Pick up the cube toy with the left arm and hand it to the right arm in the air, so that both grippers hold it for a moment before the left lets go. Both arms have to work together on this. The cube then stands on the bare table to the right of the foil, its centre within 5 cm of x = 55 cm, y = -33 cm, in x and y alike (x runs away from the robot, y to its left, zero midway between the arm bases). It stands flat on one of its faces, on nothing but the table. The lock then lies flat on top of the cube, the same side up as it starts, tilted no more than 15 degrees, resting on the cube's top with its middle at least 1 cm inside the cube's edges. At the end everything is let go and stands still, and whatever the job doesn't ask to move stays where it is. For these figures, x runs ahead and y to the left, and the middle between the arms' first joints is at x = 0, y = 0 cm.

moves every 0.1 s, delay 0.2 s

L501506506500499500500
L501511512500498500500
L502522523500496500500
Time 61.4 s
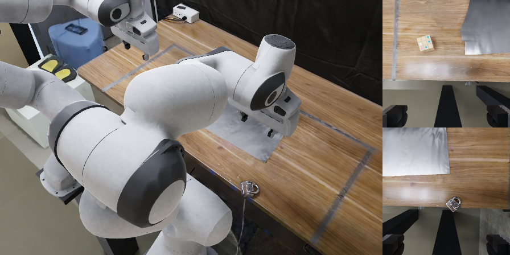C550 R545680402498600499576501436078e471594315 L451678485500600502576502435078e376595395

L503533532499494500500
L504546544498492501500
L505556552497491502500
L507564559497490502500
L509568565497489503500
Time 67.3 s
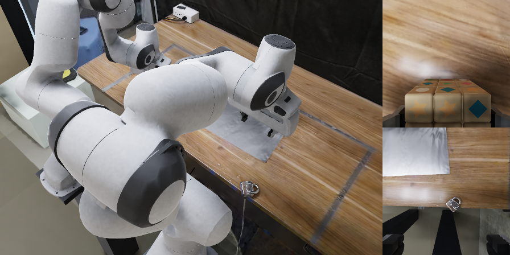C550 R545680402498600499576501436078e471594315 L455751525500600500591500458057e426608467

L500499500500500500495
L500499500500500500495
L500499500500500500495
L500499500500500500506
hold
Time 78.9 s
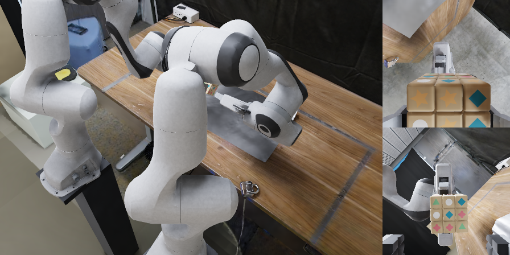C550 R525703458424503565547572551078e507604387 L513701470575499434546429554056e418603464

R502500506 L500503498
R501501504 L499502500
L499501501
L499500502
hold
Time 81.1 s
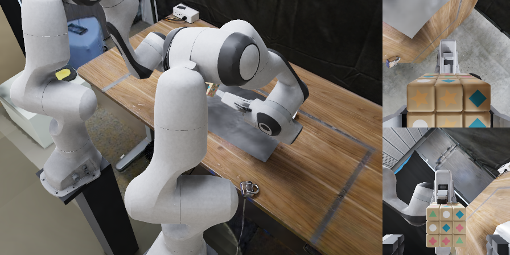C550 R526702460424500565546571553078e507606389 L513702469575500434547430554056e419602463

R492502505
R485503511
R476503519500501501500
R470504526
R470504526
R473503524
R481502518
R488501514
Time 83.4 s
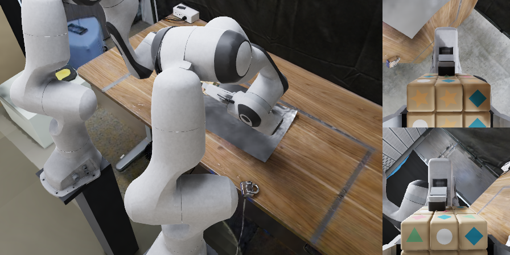C550 R513703471425500566546571553056e502605390 L512702469575500434547430554056e419602463

hold
L500500499500500500522
L500500499500500500522
L500500499500500500517
hold
R501501498
R501501497
R507501492 L494500504
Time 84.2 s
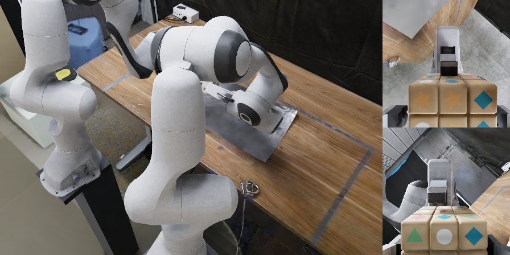C550 R513703472425500566546572552056e502605390 L512702469575500434547430554078e419602463

R513501487 L488501510
R524501478498502500500 L477501519
R532502469495503500500 L467500527
R539503463487508500500 L456499534
R542502461480513499500 L450498539
R542501462475516499500 L453497537
R539499464474517500500 L458497534
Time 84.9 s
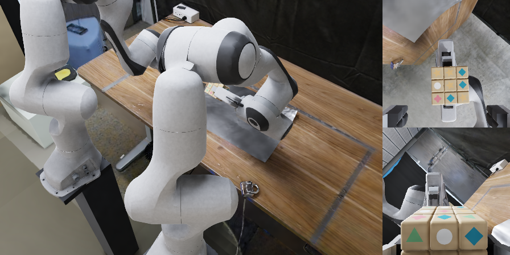C550 R523705466430507571551575543056e505604387 L504702477577501436546430554078e416602465

R538499466473518500500 L468497526
R537502468473518500500 L476497519500503500500
R537504470473518500500 L485497511499503500500
R538506472473517500500 L491498506499503500500
R539509474472517500500 L494499502499503500500
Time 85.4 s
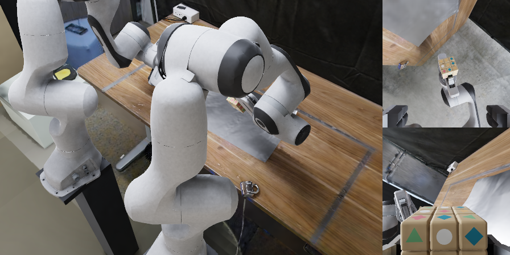C550 R543708456451535580558581500056e506596374 L492702488577501437545429554078e411602467

R540510475472517500500 L495499502499503500500
R541512477472517500500 L495499502499503500500
R544512479472517499500 L495499502499503500500
R545513481471517499500 L496499502
R547515482471517499500 L497500502
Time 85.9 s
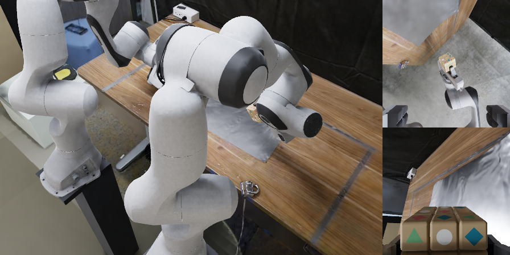C550 R558711447470560574553575460056e506593367 L491702488577501436546429554078e410603467

R547520483470518498500 L499501501
R548525483469518498500
R547531483468518498500
R547535484467517498500
R546541484467517498500
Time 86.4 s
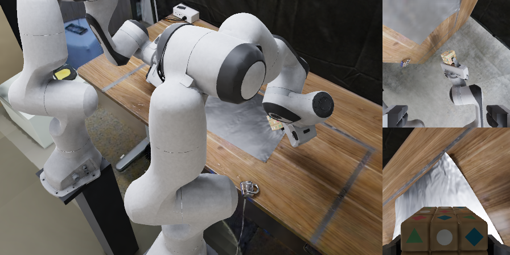C550 R574714439487583555538555426056e506594370 L490701489576501435547430554078e410603467

R545545485466518497500
R540550485465518497500
R536554486465518498500
R529559489472512499500
R524562490479507499500
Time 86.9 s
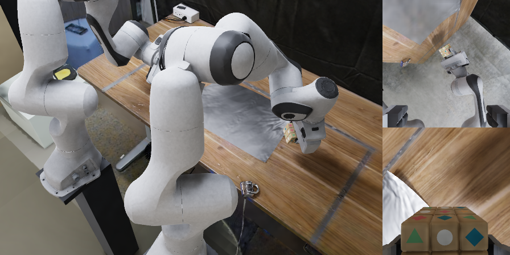C550 R589725434497597525515525404056e505604388 L490702489576500435547430554078e410603468

R518559492486503500500
R513554492491501501500
R511541494495500501500
R510531496
R508519498
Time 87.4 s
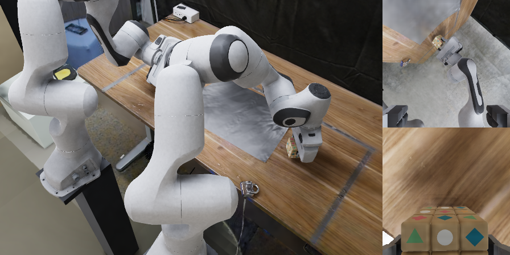C550 R595745431501600501503501400056e506622405 L490702489576500435547430554078e410603468

R506512498
R505509498
R504508497
R504509496
R504509496
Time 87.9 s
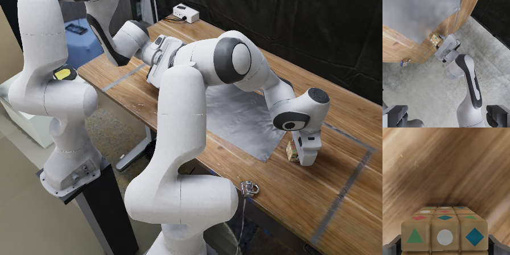C550 R596749431501600501502501400056e508625407 L490702489576500435547430554078e410603468

R504508496
R503508496
R501508496
R500508497
R499508497
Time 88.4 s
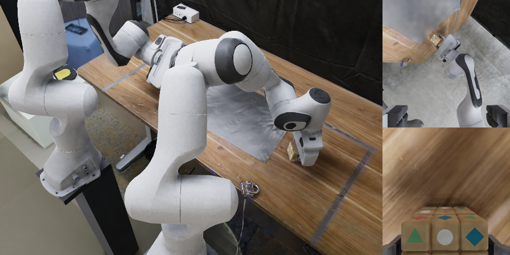C550 R597749431501600501503501400056e509626407 L490702489576500435547430554078e410603468

R499508497
R499508497499498501522
R499508497499498501522
R499507497499499501516
R500503499
hold
R500497502
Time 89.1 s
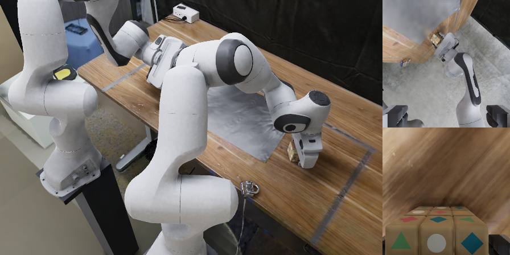C550 R597752430500600500504500400079e509627408 L490702489576500435547430554078e410603468

R500496502
R499496500
R499488499
R499480499
R495465497
